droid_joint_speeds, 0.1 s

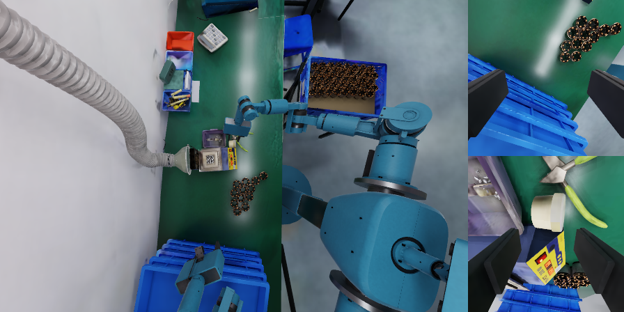R joints 146 -84 55 63 54 -94 -70, 565 -246 101, 3 43 -90, -97 -19 -13, 50. L joints -158 -83 130 -96 -70 127 -24, 498 260 405, 0 -16 -99, -73 -67 11, 72. Camera 499 -62 1075, 3 -9 -100, -95 -32 0

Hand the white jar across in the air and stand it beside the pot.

[0.02, -0.02, -0.14, -0.10, -0.05, 0.01, -0.25, 0.31, 0.00, 0.00, 0.00, 0.00, 0.00, 0.00, 0.00, 0.00]
